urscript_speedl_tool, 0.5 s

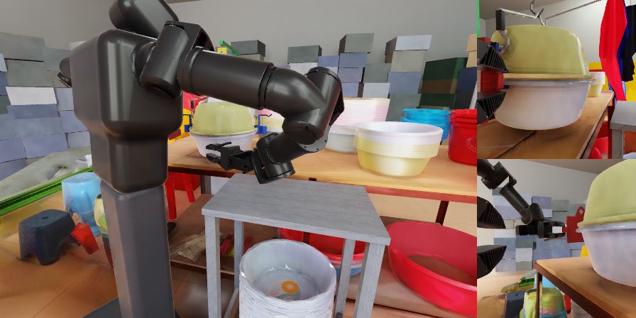R -110 225 883, -70 1 71, 0 100 -1, 19. L -385 201 1234, 100 2 2, -2 100 3, 24. Camera 360, 0 28 96, 100 0 0

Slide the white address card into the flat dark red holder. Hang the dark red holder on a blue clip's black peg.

speedl(in_tool([0.000, 0.000, 0.000, 0.00, 0.00, 0.00]), a=5) # right
rq_move(202) # right
speedl(in_tool([-0.001, -0.001, 0.016, 0.03, 0.01, -0.01]), a=5) # left
rq_move(255) # left
